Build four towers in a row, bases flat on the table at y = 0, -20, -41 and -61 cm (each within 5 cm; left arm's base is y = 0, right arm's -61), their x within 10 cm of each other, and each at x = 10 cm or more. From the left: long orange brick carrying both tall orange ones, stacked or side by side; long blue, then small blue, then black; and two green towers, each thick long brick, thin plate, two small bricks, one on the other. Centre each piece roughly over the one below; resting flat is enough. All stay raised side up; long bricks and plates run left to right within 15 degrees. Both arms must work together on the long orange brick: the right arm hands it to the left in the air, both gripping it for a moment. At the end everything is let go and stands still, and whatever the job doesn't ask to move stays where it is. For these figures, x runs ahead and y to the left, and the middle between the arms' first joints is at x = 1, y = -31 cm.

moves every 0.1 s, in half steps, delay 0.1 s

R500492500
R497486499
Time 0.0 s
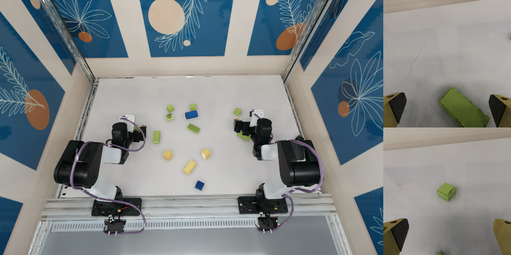C560 R567723391488543590599510508093 L427729386501549587600508494093

R479474486487502506500
R462456472478504509500
R423454447458508519490
R396470423434514525490
R382506392408524529481
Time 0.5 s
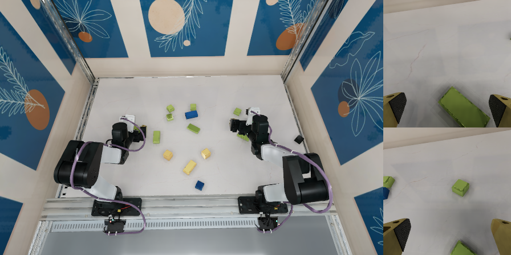C560 R560719387485549586598515509089 L427729386501549587600508494093

R385532368391532526485
R395540353382542518479
R400544347378546511486
R401542345378550505492
R400532341379550502500
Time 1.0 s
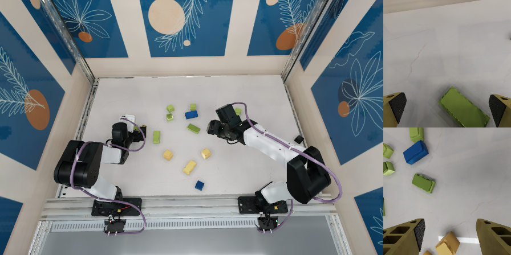C560 R525716368476587544593533484056 L427729386501549587600508494093

R396526342382548499500
R395524344386546496500
R418542366403540493500
R445560385419532490500
R479552419443524491500
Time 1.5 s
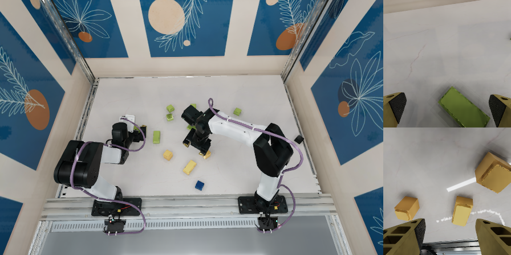C560 R501724346478597491585515450055 L427729386501549587600508494093

R492534448462516493500
R500512466478510496500
R504504472484506497500
R505506475486504496500
R507506477488502495500
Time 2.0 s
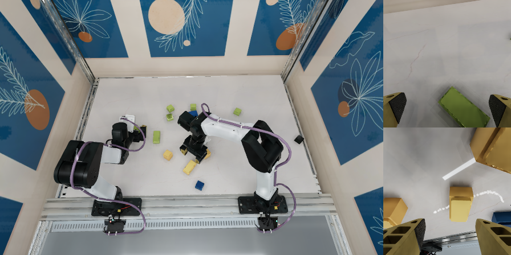C560 R498729341478595479581505441055 L427729386501549587600508494093

R507506477488500495500
R507506477488500495500
R508506479490500495500
R510506480490500495500
R512506484492500494500
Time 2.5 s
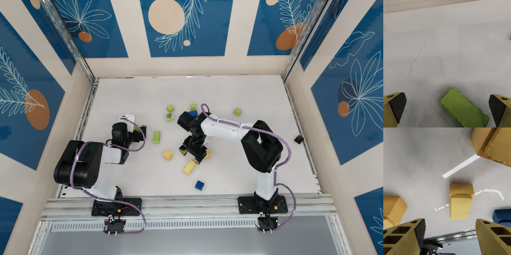C560 R498729340477595477580505441055 L427729386501549587600508494093

R511504488494500495500
R506502494
R505500496
hold
hold
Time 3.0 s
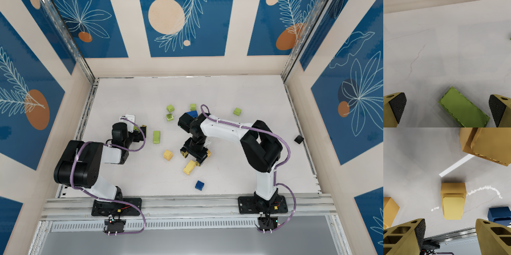C560 R499730338479594474580501441055 L427729386501549587600508494093

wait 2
R499510503 L502498499501500497500
R497520503499500498500 L506494498501500496500
R495536506 L519482494502496480500
R492550509 L532468490504494467500
R494550508 L557448480507490443500
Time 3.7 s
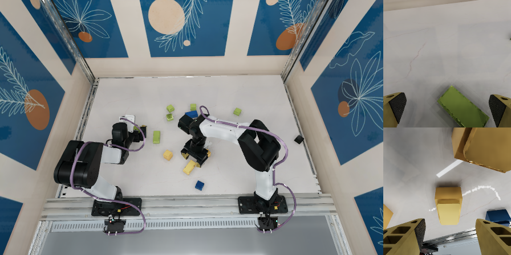C560 R500733337482594471580497441055 L428729385502549587600504496093

R496546508508500506500 L576436474510486424500
R491528511509500508500 L589436468506484406494
R486514515509500508500 L594442466501482397494
R487512512506500506500 L592444465495482390493
R488512510506500506500 L590442466493480389500
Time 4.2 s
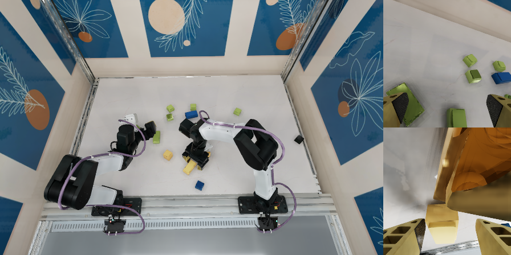C560 R501739336483594471580496440055 L446718380520539590591458499087

R488512510506500506500 L583438465489478386500
R488512510506498506500 L582436468489480386500
R490512509504498507500 L579434471487482387500
R490512509504498507500 L578426474489482386500
R490512509504498507472 L569420480491484392500
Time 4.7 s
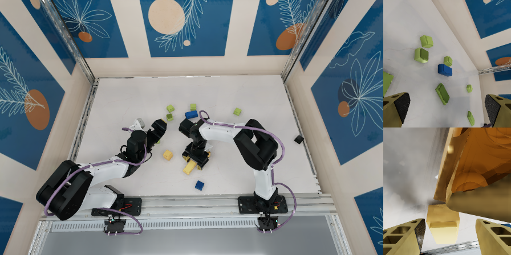C560 R501739336483594472580496440055 L466710372537530588547412510084

R490512509504498505472 L562418485492486400500
R490514507504498505486 L541430498496486420500
R490514509504498507495 L530440503497488438500
R490498509504498505495 L518446517503488457500
R490480509504498505495 L512448526507490470500
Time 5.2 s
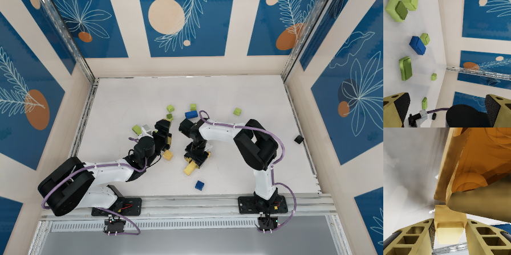C560 R501739336483594472580496440032 L477704368545520587502402521084

R490446514511502507505 L513452534509492481500
R488410523517504507500 L516456537510494484500
R481394554543516512500 L513458534510494486500
R473384586571528518500 L510460526511496488500
R474388617595544523500 L504460520512496490500
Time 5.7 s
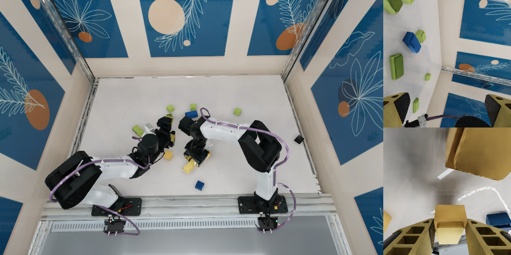C560 R501734337482595474579498439032 L480703371544518588496403522084

R471398643612554530500 L503458518512496490500
R469402663619562540500 L503458518512496490500
R463392677626564548500 L503460516512496490500
R456370686631562564500 L503460516510496491500
R450346690637560575500 L502466512508496491500
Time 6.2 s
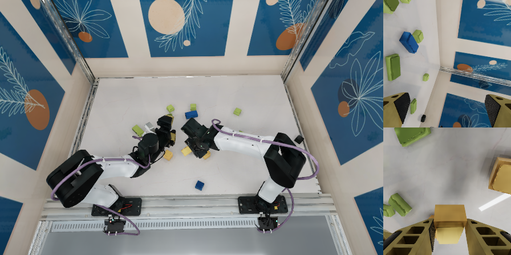C560 R500723352473592530562540432032 L481702372544517588495402521084

R453332678632552580500 L500478508506498494500
R454316667627546584500 L497490503
R465332635606536571500 L496498501
R479358607588530559500 L498504501
R494378575566524544500 L498506501
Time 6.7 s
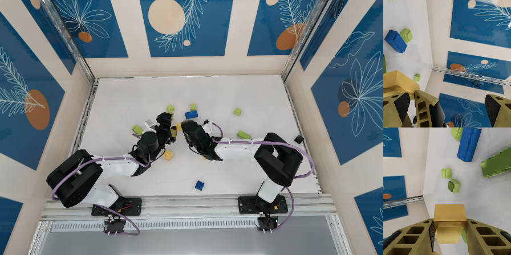C560 R492714375463550578530586459032 L481697373544511589490402517084

R504386553549520535500 L498506501
R510398539537516526500 L499506498
R512418532529514520500 L499504498
R515430527524514516500 L499504498
R517436526521514514500 L499504498
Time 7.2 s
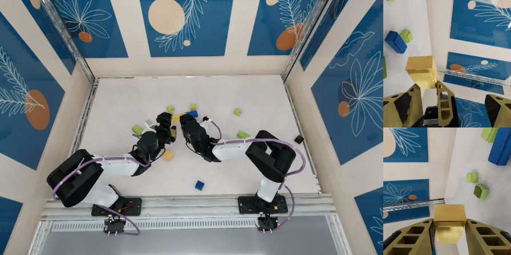C560 R490706381462529588516595475032 L481698374544511589490402517084

R513442521519512515500 L499504498
R507448515517508514500 L499504498
R499456509512502513500 L499504498
R497468505507500510500 L499504498
R496476501504500507500 L499504498
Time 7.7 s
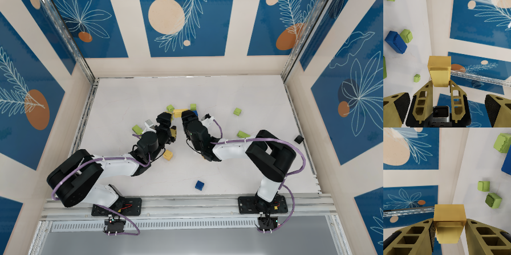C560 R492701384466522592512598481032 L481698374544511589490402517084

R496484501504498505500 L499504498
R496486499 L499504498
R496488499 L499504498
R497492499 L499504498
R497494499 L499504498
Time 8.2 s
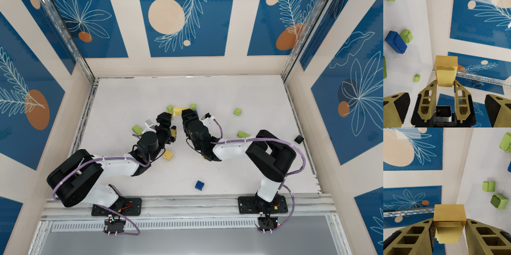C560 R492700385466519592510598483032 L481698374544511589490402517084

R497494499 L499504498
R497496499 L499504498
L499504498
hold
hold
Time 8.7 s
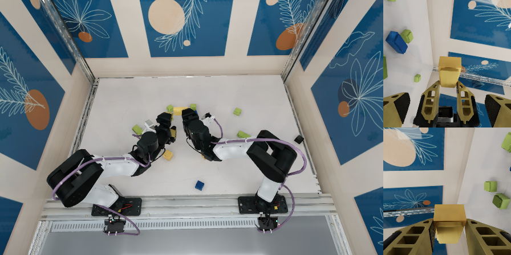C560 R492699384466518592509598484032 L481698373544511589491402517084

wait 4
L502502514501498504500
L502502527502498506500
L509502548502498508500
L517492566506498506500
L529478566509500503500
L534476556511504501500
L530474535510506499500
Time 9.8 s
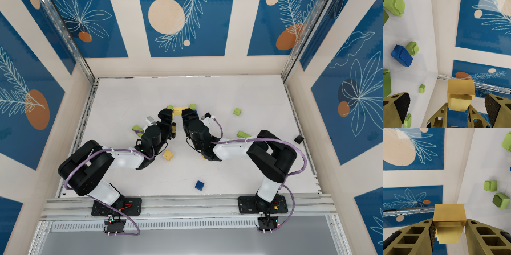C560 R492699384465518592509598484032 L481703382538516591495402519084

L521472521510506497500
L516470512510506497470
L516470512510506497470
L516470512510506497485
L516474510508506498500
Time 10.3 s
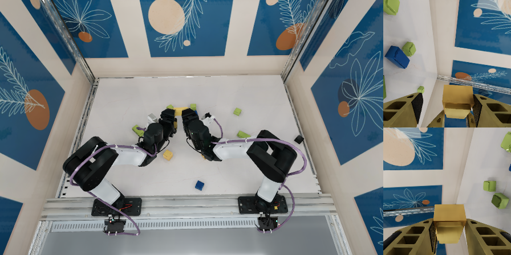C560 R492699384465519592510598483032 L482702385539515591495402518055

L513478508508504498500
L508486506506504498500
L505494503
hold
hold
